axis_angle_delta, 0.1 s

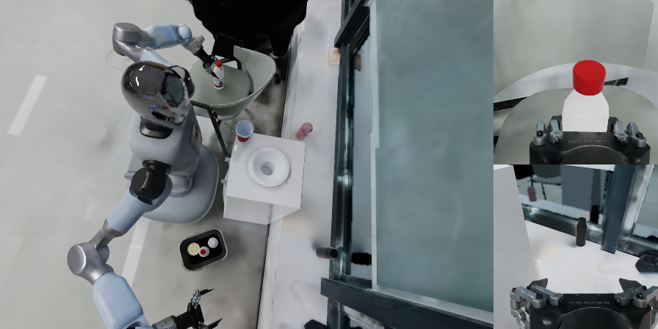R 300 -578 769, 74 38 -56, 47 -88 3, 103. L 94 594 550, 73 -22 -65, -29 -96 1, 59. Camera 269 -379 1860, 5 32 -95, 98 15 10

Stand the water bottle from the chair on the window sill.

left position: 0.1 -0.3 3.3; rotation: 0.44 -0.06 -0.90 1.0; gripper: 1.9
